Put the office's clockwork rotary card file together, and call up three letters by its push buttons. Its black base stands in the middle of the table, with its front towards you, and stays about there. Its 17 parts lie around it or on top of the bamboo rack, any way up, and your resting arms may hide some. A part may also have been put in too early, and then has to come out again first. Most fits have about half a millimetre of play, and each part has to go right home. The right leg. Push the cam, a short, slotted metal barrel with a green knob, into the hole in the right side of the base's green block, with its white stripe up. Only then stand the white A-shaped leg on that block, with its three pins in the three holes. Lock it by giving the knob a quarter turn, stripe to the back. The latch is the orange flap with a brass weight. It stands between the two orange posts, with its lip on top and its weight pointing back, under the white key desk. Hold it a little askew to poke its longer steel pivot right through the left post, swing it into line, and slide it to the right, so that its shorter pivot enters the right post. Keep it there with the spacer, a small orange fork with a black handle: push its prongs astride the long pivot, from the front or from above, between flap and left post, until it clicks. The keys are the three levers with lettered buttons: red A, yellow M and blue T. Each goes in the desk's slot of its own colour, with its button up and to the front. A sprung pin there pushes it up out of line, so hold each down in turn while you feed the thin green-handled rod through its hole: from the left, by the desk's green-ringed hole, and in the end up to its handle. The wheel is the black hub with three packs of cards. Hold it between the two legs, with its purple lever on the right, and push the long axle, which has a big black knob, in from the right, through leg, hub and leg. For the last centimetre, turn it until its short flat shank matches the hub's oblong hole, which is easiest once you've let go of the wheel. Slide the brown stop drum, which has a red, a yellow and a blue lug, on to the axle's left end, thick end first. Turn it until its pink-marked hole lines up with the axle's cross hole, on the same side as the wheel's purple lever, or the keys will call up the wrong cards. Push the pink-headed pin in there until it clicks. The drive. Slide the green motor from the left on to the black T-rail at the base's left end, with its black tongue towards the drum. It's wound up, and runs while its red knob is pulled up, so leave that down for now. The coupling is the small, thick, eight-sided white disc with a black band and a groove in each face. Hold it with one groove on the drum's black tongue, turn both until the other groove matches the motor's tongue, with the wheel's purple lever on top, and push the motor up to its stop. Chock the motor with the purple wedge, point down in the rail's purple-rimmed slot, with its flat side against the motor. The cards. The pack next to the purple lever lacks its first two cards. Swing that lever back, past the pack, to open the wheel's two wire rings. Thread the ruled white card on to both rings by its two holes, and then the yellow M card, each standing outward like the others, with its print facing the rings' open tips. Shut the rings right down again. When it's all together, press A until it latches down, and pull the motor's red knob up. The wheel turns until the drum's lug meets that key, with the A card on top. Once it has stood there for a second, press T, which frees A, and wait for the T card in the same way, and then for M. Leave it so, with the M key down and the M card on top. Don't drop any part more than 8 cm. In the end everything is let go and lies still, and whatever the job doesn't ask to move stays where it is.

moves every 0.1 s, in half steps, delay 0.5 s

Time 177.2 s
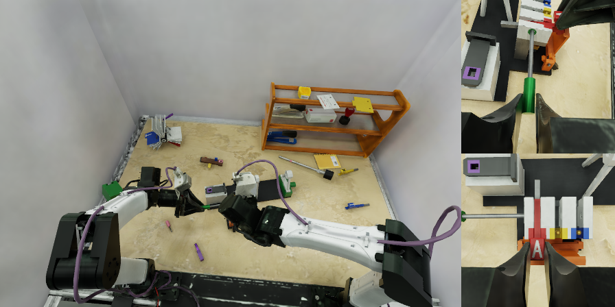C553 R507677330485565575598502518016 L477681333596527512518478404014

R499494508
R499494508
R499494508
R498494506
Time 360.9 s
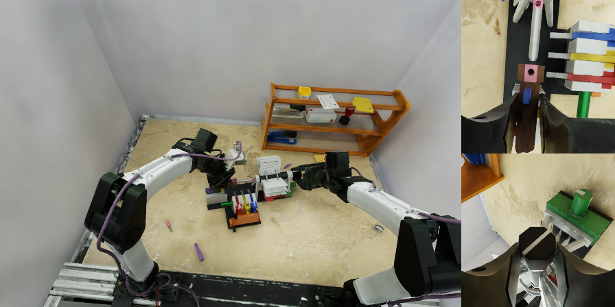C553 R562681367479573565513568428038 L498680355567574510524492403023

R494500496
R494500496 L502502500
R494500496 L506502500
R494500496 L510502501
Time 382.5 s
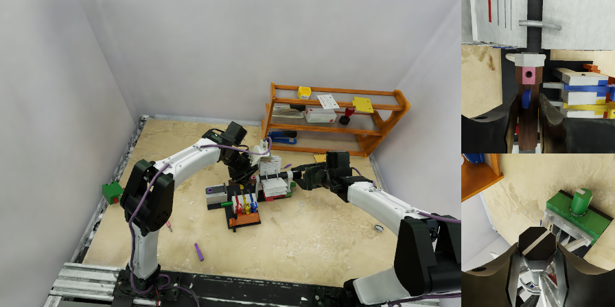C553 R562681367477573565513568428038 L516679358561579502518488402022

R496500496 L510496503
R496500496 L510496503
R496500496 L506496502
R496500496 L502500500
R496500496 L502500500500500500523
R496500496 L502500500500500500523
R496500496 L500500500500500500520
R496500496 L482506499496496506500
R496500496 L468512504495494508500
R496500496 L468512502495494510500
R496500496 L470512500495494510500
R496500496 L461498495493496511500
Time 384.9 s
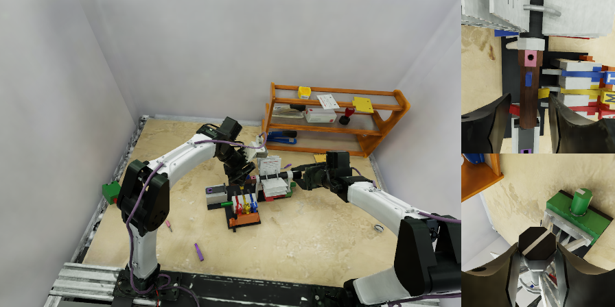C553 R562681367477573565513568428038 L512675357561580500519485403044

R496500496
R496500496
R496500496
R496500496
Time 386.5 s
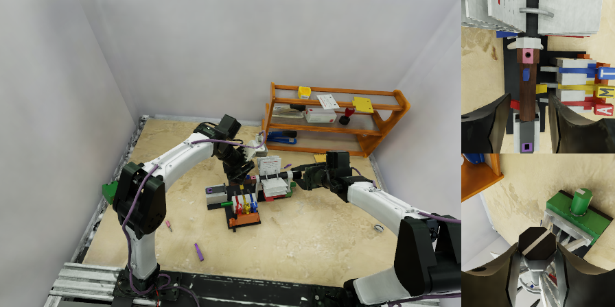C553 R562681367477573565513568428038 L511672357561579501519486403044

R496500496 L415474460469442516500
R496500496 L417476460471442516495
R496500496 L417474462473442516495
R496500496 L419478464473442516495
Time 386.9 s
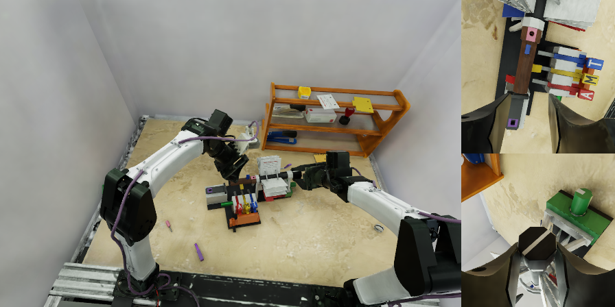C553 R562681367477573565513568428038 L503664355559580508537481409044

R496500496 L421482464473442516500
R496500496 L423492468473442516500
R496500496 L423498470473444516500
R496500496 L424506472473446516500
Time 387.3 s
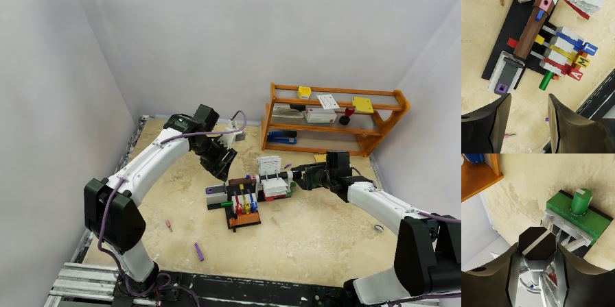C553 R562681367477573565513568428038 L493658351553584512559473424042

R496500496 L425516470473446516500
R496500496 L427532467471446516500
R496500496 L427544465469448518500
R496500496 L427556467467448519500
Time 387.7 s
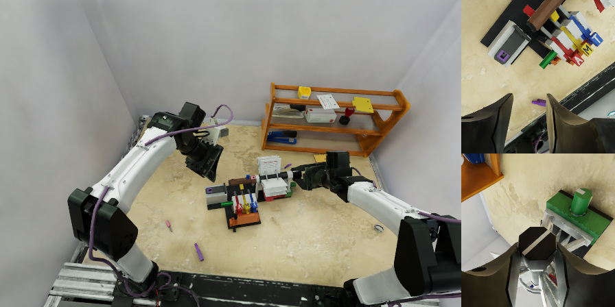C553 R562681367477573565513568428038 L482654347545588514577469445039

R496500496 L429564469467450519500
R496500496 L429574467467450519500
R496500496 L431578467467452519500
R496500496 L433580469469452518500
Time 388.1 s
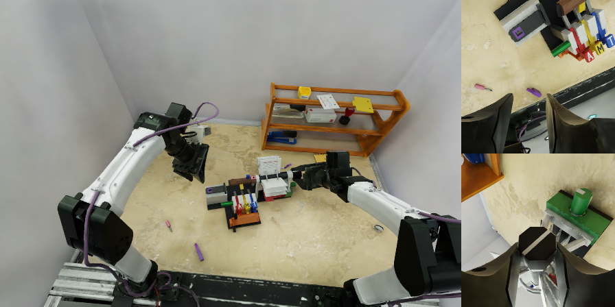C553 R562681367477573565513568428038 L473655344537592514589468468039

R496500496 L434582475471452518500
R496500496 L453562486479466516500
R496500496 L451564486479466516500
R496500496 L449572484475464516500
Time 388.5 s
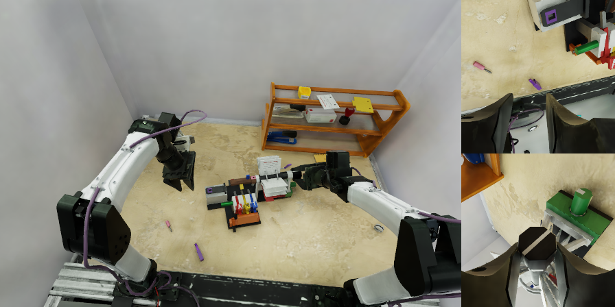C553 R562681367477573565513568428038 L463664340529596506596471494039

R496500496 L456568481475470514500
R496500496 L450574478471468516500
R496500496 L456570481473470516500
R496500496 L456566479475472516500
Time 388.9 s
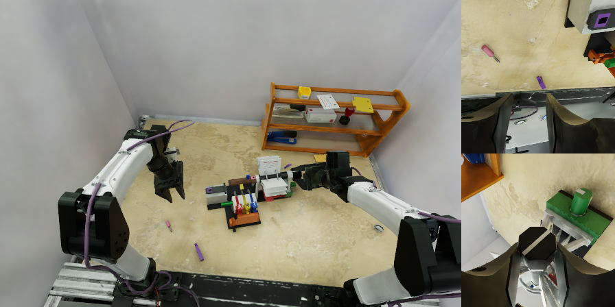C553 R562681367477573565513568428038 L454673337523597499596477518039

R496500496 L458564475473472514500
R496500496 L462558477477476514500
R496500496 L468552476479478512500
R496500496 L472548476479482512500
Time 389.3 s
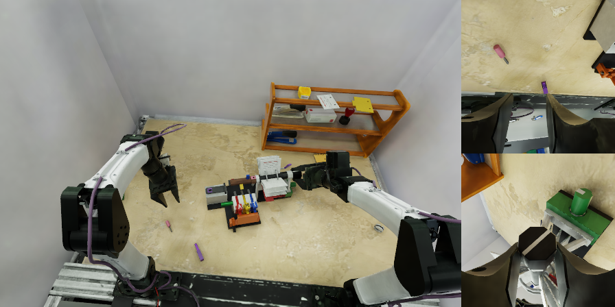C553 R562681367477573565513568428038 L449680335521598494593482531039

R496500496 L474542476481484512500
R496500496 L476538476481486512500
R496500496 L478536474483488509500
R496500496 L480534471481490508500
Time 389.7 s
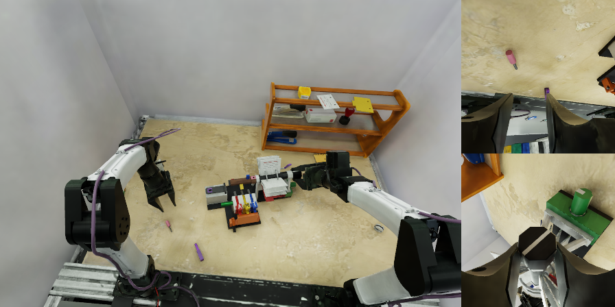C553 R562681367477573565513568428038 L445686334519598488590488543039

R496500496 L481536467479490508500
R496500496 L484532469481492508500
R496500496 L488528471483494507500
R496500496 L488522473485494507500
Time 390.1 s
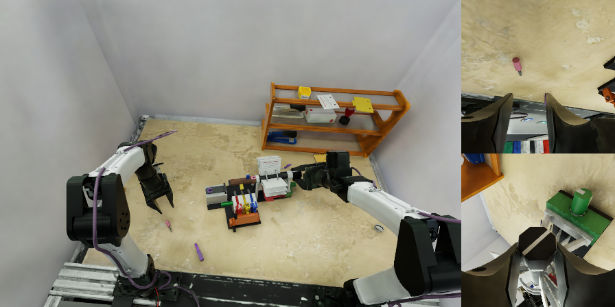C553 R562681367477573565513568428038 L442690334517597486587492549039

R496500496 L490520475486496507500
R496500496 L490520475486496507500
R496500496 L490520475486496507500
R496500496 L492518477486496505500
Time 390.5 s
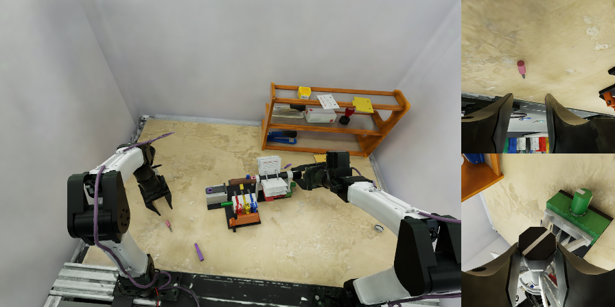C553 R562681367477573565513568428038 L441691333518597484585493552039

R496500496 L493510486490498505500
R496500496 L498504494
R496500496
R496500496 L502498498
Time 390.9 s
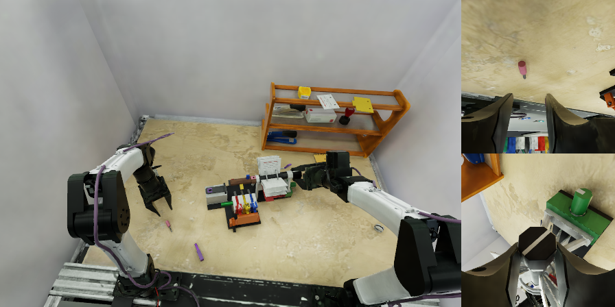C553 R562681367477573565513568428038 L441692332517597482585494552039

R496500496 L502498498
R496500496 L502498498
R496500496 L502498498
R496500496 L502498498
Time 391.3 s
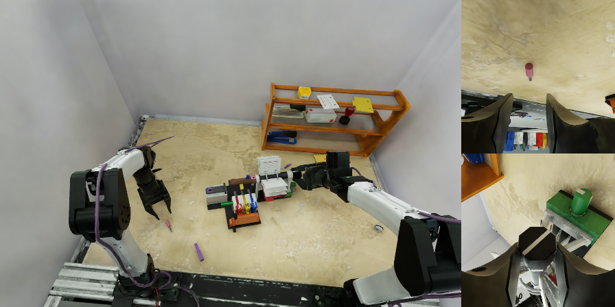C553 R562681367477573565513568428038 L439694330515596478584499554039

R496500496
R496500496
R496500496
R496500496 L500514500502500500500
R496500496 L502532502504500502500
R496500496 L500532502
R496500496 L502536506
R496500496 L501536508506498502500
R496500496 L502536506506498502500
R496500496 L502534506
R496500496 L503530510
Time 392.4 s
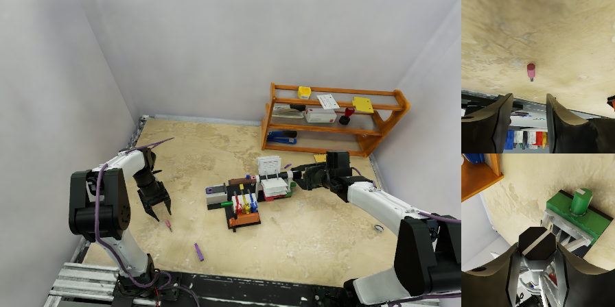C553 R562681367477573565513568428038 L440696329515596477584500554039

R496500496 L503526512506500502500
R496500496 L505526508
R496500496 L506526504
R496500496 L506524502502502500500
